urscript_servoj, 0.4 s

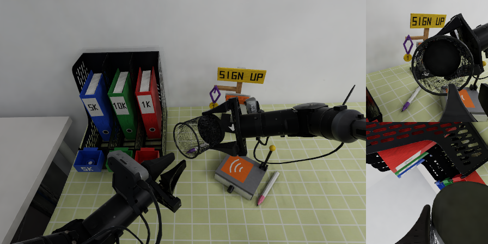R joints 13 106 -62 88 56 -1, 365 -29 179, 21 90 -37, -59 -18 -79, 84. L joints -47 76 -17 -7 -48 -5, 253 59 206, 74 -66 -12, -65 -75 13, 26. Camera 23 24 591, 67 4 -74, 0 -100 -5
servoj([0.2291, 1.8472, -1.0865, 1.5374, 0.9835, -0.0164]) # right
rq_move(41) # right
servoj([-0.8271, 1.3235, -0.2898, -0.1179, -0.8378, -0.0899]) # left
rq_move(187) # left

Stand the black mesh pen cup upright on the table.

servoj([0.2934, 1.9684, -1.1772, 1.5967, 1.0360, -0.0266]) # right
rq_move(70) # right
rq_move(189) # left
